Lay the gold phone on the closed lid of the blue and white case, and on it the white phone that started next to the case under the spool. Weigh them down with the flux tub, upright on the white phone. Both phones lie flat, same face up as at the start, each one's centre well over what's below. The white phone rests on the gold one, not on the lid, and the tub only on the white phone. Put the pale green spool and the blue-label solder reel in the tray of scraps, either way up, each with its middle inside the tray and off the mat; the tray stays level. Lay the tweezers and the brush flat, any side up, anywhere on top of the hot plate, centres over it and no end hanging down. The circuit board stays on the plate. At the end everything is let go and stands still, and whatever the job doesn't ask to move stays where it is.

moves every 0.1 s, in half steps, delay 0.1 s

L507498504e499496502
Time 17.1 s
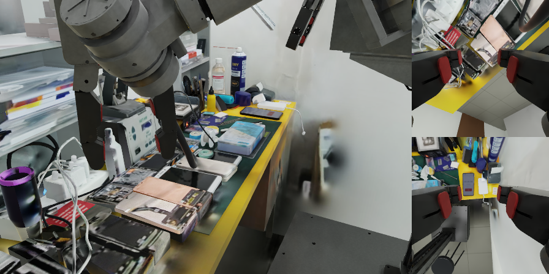C523 R585540572471595513545502589106e681417537 L466567390502600498596499527106e474503345

R502504493 L523490517e496484509
R502504493 L548482528498500499500e492470518
R501502496 L571476530497502497500e491458523
R501502496 L585476521493500498500e492450527
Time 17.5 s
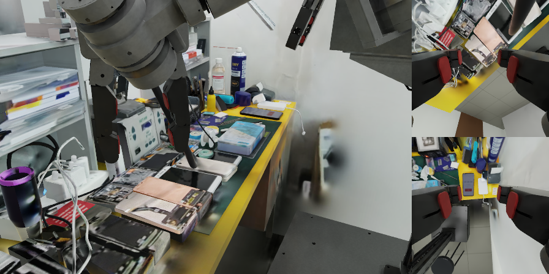C523 R585540572471595513545502589106e681417537 L474564394503600498596497527106e473499347

R501502496 L595478502489498497500e492446529
L592482482485498497500e496446526
L579486469484498500500e497450523
L560488467486496501500e500462518
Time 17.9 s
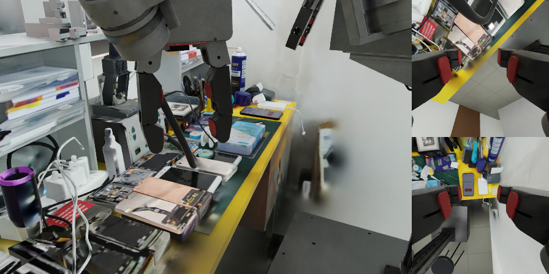C523 R585540572471595513545502589106e681417537 L494560393506599489596498528106e472489352

L533492476492496500500e500476510
L508498492e500490502
hold
L496498501
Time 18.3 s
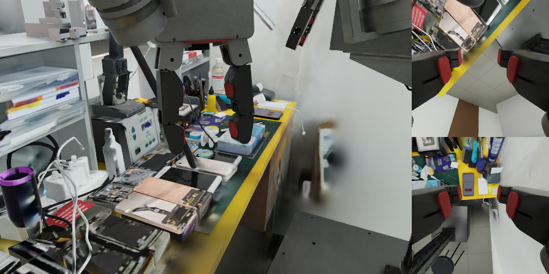C523 R585540572471595513545502589106e681417537 L502559389507598484596498529106e471484355

L496498501
L494500501
hold
hold
hold
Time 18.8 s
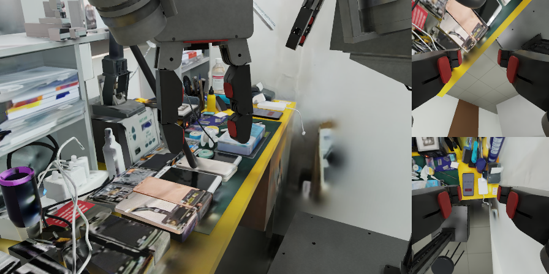C523 R585540572471595513545502589106e681417537 L501559390506599484596499529106e472485355

hold
L502504510500498500500e500504510
L513516536502488501500e502518533
L528532572504476501500e505536554
L542546599506468499500e510550574
L555552616507462496500e518562584
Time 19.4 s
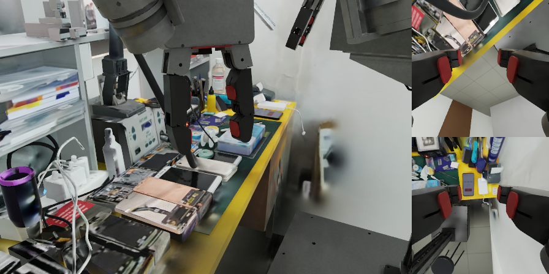C523 R585540572471595513545502589106e681417537 L505564400507599487591499541106e473489363

L567550624509460494500e527566586
L577546621509460494500e534562582
L575536607509464494500e536554574
L561524582507472494500e532542556
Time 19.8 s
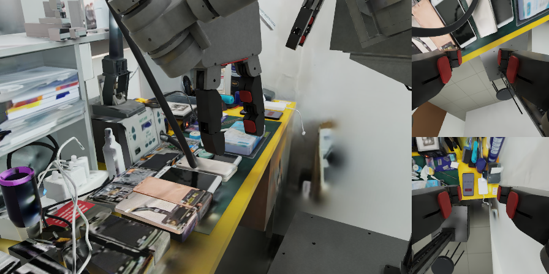C523 R585540572471595513545502589106e681417537 L519574425514599496575492566106e478501380

L539514550503482497500e521524534
L515506519501494498500e509508512
L505502503
hold
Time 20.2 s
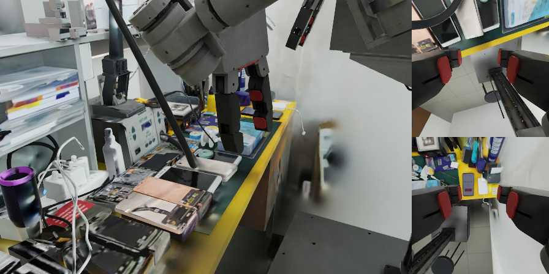C523 R585540572471595513545502589106e681417537 L527576434517599500567489573106e482507387

hold
hold
L494512536506486492500e498518484
L458542609523456478500e496562439
L394570641533434474500e499592403
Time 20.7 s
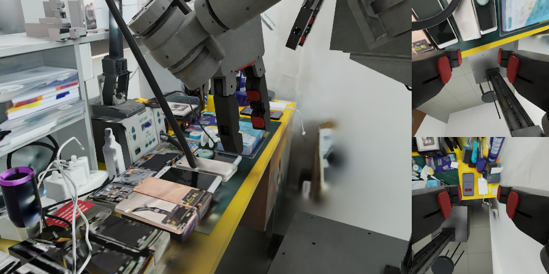C523 R585540572471595513545502589106e681417537 L525578441522597506560481578106e482510384

L377568595525446486500e505574419
L434534534510476498500e504530464
L488510503
hold
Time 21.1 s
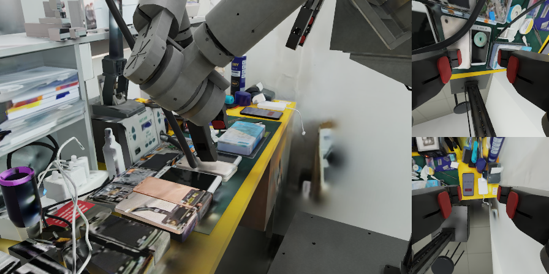C523 R585540572471595513545502589106e681417537 L507589457525593527531466589106e482522370

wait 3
L502502500
L504504499
L504504501
L504502501
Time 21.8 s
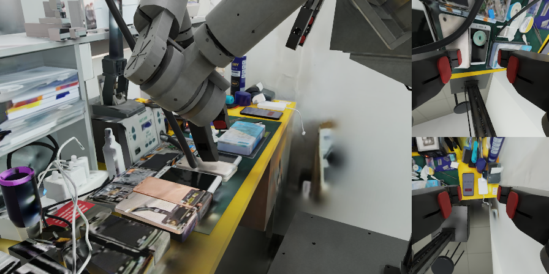C523 R585540572471595513545502589106e681417537 L508589457526593527532466589106e482522370

L504502499
hold
L502502500
L502504501
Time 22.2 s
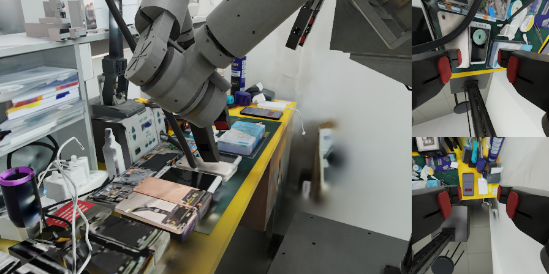C523 R585540572471595513545502589106e681417537 L509590457526593527532466588106e482522370

L504504501
L504502501
L504502499
L504504499
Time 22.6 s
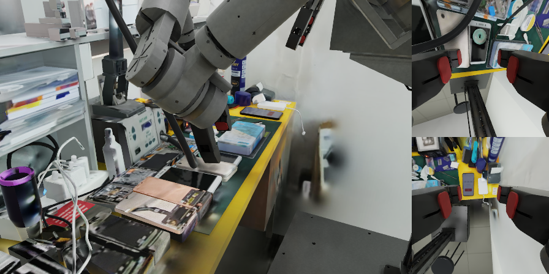C523 R585540572471595513545502589106e681417537 L509590457526593527532466589106e482523370

L504504499
L502504500
hold
L500502500
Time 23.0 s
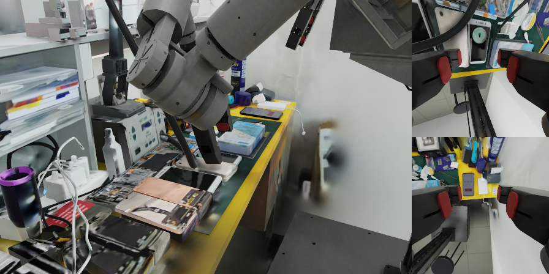C523 R585540572471595513545502589106e681417537 L510591457526593527532466588106e483524370

L500504500
L500506500
hold
hold
L500504500
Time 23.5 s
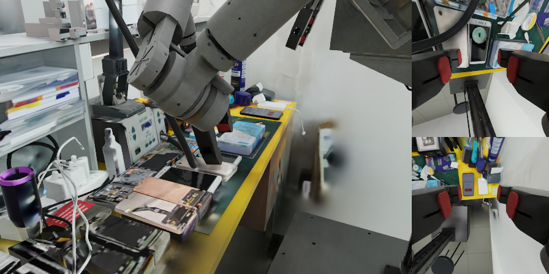C523 R585540572471595513545502589106e681417537 L510592457526593527531466589106e483524370

hold
L500504500
L500504500e507510504
Le507510504
hold
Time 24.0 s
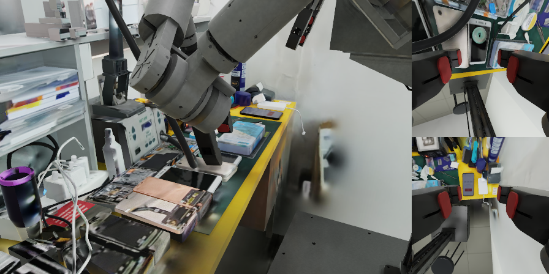C523 R585540572471595513545502589106e681417537 L510592457526593527531465588106e484525370

hold
L500498498
L500496498
hold
hold
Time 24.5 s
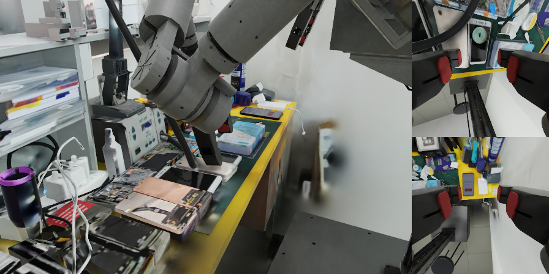C523 R585540572471595513545502589106e681417537 L510592457526593527532466588106e484525370

L500500502
L506502499
L511504493
L514506490
L520506487
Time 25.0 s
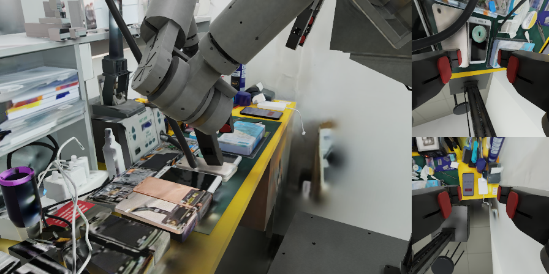C523 R585540572471595513545502589106e681417537 L511592457525593527532465588106e484526370

L523504484
L523502486
L521502487
L523502486
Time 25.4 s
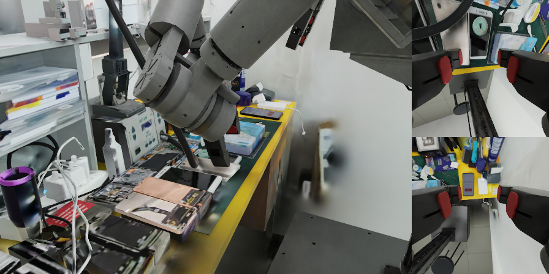C523 R585540572471595513545502589106e681417537 L516592455525593528532465588106e485528368

L523502484
L521502485
L523502486e513518503
L524500488e514520505
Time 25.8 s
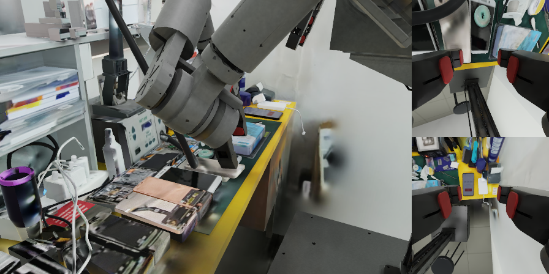C523 R585540572471595513545502589106e681417537 L520592452525593528532465588106e486530367

L521502487
L522502489
L515500494
L505494497e473462482
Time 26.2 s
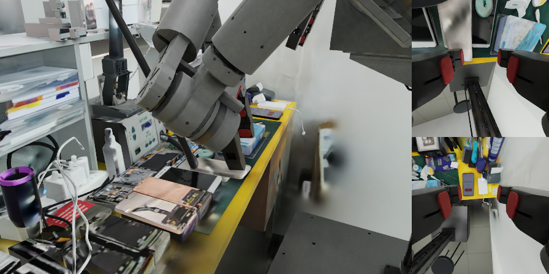C523 R585540572471595513545502589106e681417537 L525592450526593527532465588106e485530366

L500490498e483472490
L498482500e493486504
L495472503e502498516
L487464507
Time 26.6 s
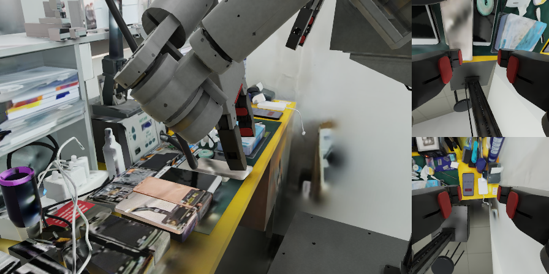C523 R585540572471595513545502589106e681417537 L525590448526593527532466588106e480522363

L480460511
L489476507e500494516
L497494503e504506509
L502500500
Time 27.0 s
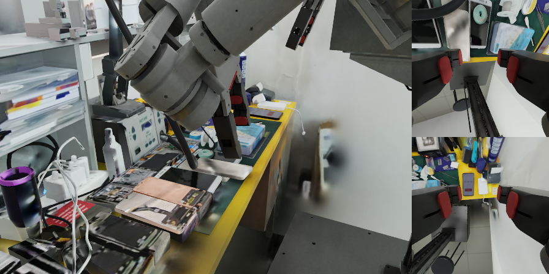C523 R585540572471595513545502589106e681417537 L522584450525593527532465588106e480520367

hold
hold
L497506505
L496514507
L496516507
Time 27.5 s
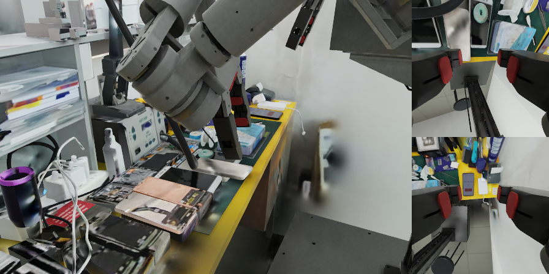C523 R585540572471595513545502589106e681417537 L522585450526593527532466588106e481521367

L496514509
L496514509e515524513
L496514509e517526512
L496516509
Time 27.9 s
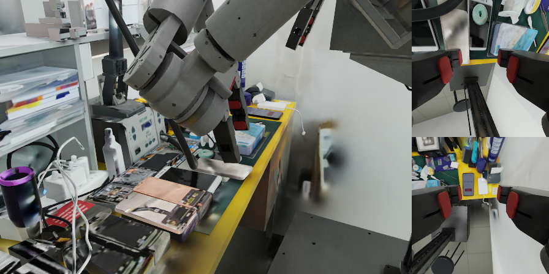C523 R585540572471595513545502589106e681417537 L521588452526593527532466588106e482524368

L494516510
L497514505
L500512502
L505508497e514522505
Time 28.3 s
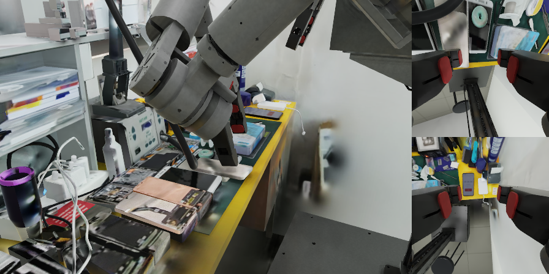C523 R585540572471595513545502589106e681417537 L520591454526593527532466588106e484526369

L511506493e516524506
L515506492
L518506489
L518504488
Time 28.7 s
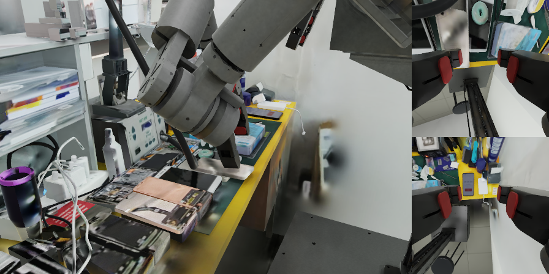C523 R585540572471595513545502589106e681417537 L522592453525593528532465588106e486530369

L514502488
L512502491e514518505
L512502491e514518507
L509496494
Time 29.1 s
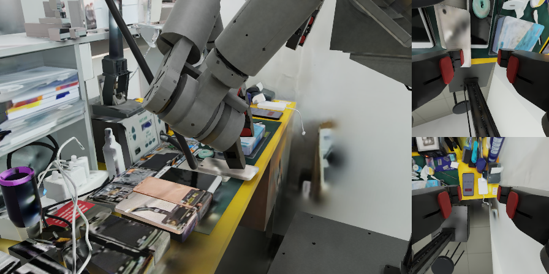C523 R585540572471595513545502589106e681417537 L525592451525593528532465588106e487532369

L503490497
L498480500e503500514
L495472503e512506526
L489466507
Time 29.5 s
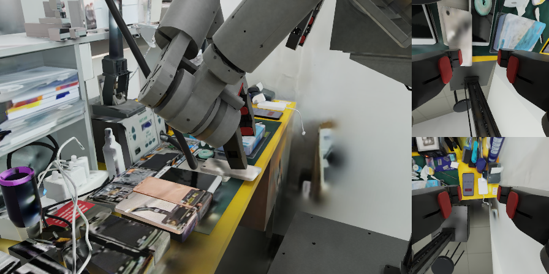C523 R585540572471595513545502589106e681417537 L526590450526593527532466588106e486530369

L482460511
L487474507
L497492503
hold
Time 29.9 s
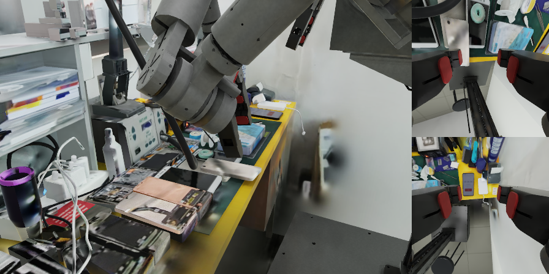C523 R585540572471595513545502589106e681417537 L523584452525593527532465588106e486527373

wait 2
L507514488494502501500e505504511
L521544460478502510500e520510542
L525564434466502523500e539514575
L513554433467502533500e552514586
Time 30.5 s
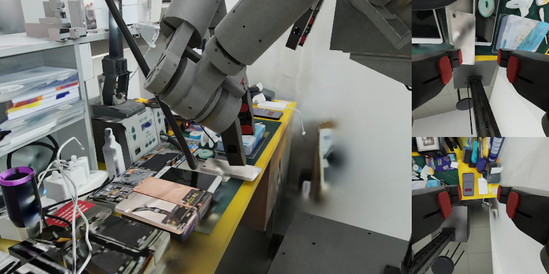C523 R585540572471595513545502589106e681417537 L526590446521597516534477591106e488528379

L496534450474502535500e553510582
L492512477487500524500e538504555
L497502495496500509500e515502521
hold
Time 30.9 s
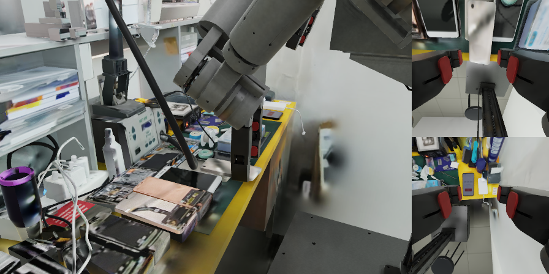C523 R585540572471595513545502589106e681417537 L526597437502600501538499593106e497530393

hold
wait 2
L498510499
L498522499
L500526500e528538495
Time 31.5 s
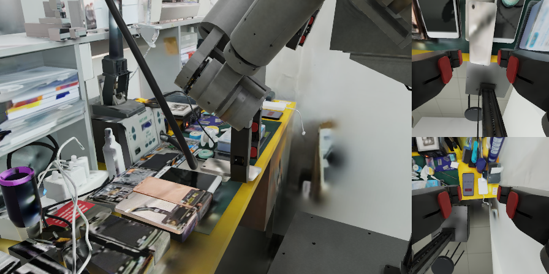C523 R585540572471595513545502589106e681417537 L526598437501600501537499593106e498531393

L498526500e530538495
L498516499500500502464
L500508500500500502464
L502504500500500500460
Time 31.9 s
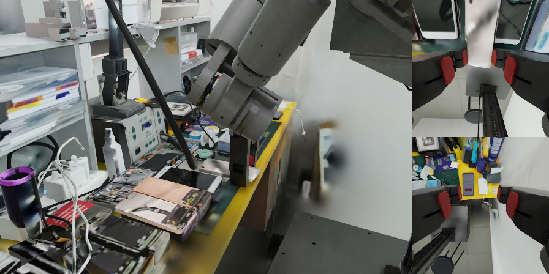C523 R585540572471595513545502589106e681417537 L525603436500600500537500593071e502537391

L502502500500500500460
L500502500500500500460
L500500500500500500461
L502500500500500500464
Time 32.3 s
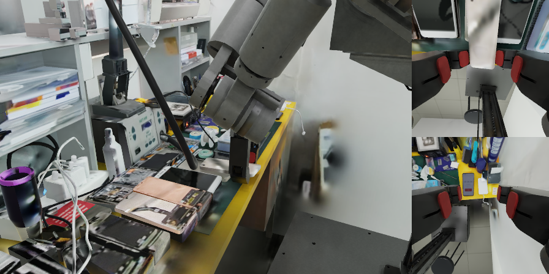C523 R585540572471595513545502589106e681417537 L525603436500600500537500593048e503538391

L502500500500500500464
L504500499500500500464
L506500499
L513496495
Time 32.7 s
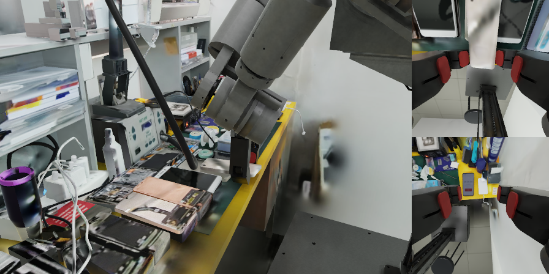C523 R585540572471595513545502589106e681417537 L526603436500600500537500593048e505539392

L519492491
L515476494
L508460498
Re502500500 L504476501e473470509
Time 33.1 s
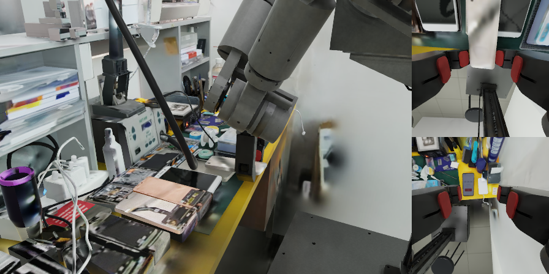C523 R585540572471595513545502589106e681417537 L529600435500600500537500593048e508540395

L502464500e462456511
Re502500500 L502470500e473466509
L498460500
L500468500
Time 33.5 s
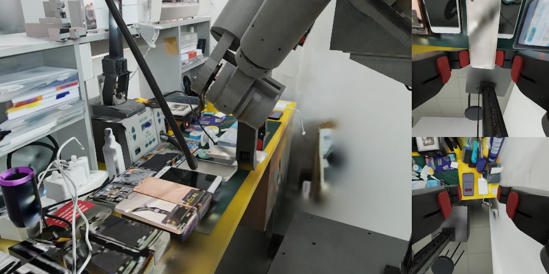C523 R585540572471595513545502589106e681417537 L529593435500600500537500593048e504533398

L500490500e490488502
Le491492496
hold
hold
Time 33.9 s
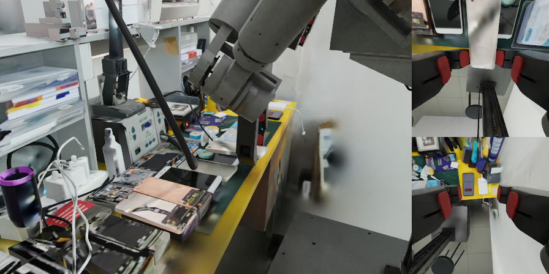C523 R585540572471595513545502589106e681417537 L529590435500600500537500593048e503530399

hold
Le498500500
L501500504500506500490e498498500
L502500508500512500490e499494502
L503500512500516498490e497492505
L504500516500520498490e498490507
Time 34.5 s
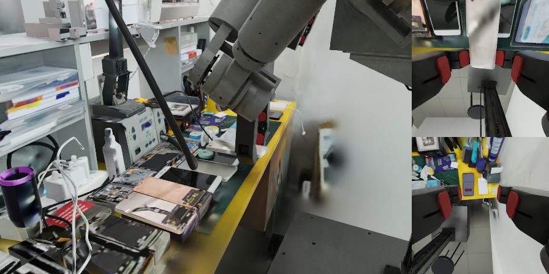C523 R585540572471595513545502589106e681417537 L529590436500600500542500591048e502529399

L507498519500524500490e496486509
L508498523500526498490e497482511
L506500525500530498490e496482509
L505500528500534498490e497480511
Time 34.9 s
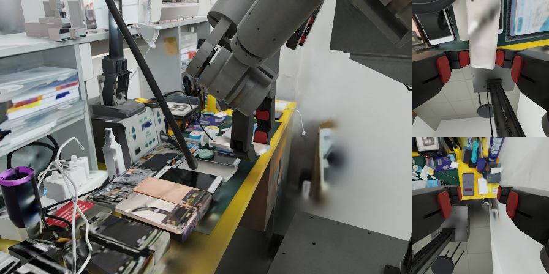C523 R585540572471595513545502589106e681417537 L530590440501600500558499581048e502526401

L503500530500536498490e497478513
L504500532500538498490e497478513
L504500534501540498490e497476513
L503500536501540498490e495474512
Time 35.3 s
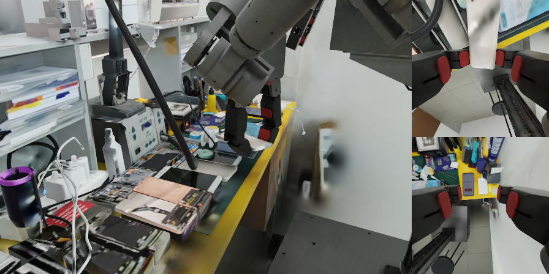C523 R585540572471595513545502589106e681417537 L531590447503600499579498562048e501522404

L501500539502540500490e497472513
L499500539502542500490e497474515
L497500540502542500490e499474513
L495498540504542499490e499474513
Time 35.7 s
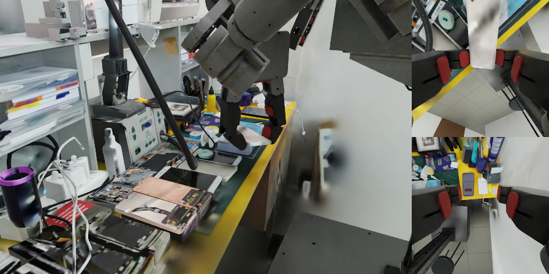C523 R585540572471595513545502589106e681417537 L531590455503600499594497534048e500516406

L495498540504540499490e498474511
L493500541502538500490e499472513
L493498541504538499490e501474512
L491498539504538501490e500476508
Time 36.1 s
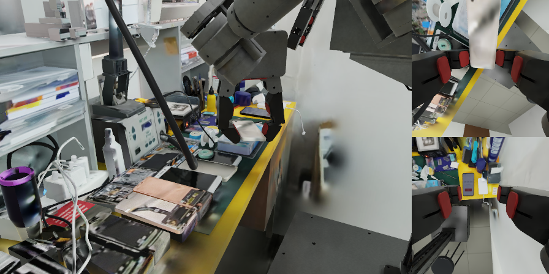C523 R585540572471595513545502589106e681417537 L530590463504600501600496504048e500511409

L490498537504534501490e500476510
L490498535504532501490e500478508
L490498533504530501490e502480508
L489498529504526501490e502482508
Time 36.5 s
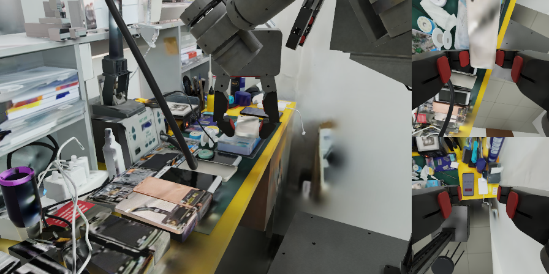C523 R585540572471595513545502589106e681417537 L528590471503600503598497479048e500506410

L490498525502522501490e501484506
L491498523502520501490e504486507
L494498518502516501490e501490504
L495498514502510501490e501492504
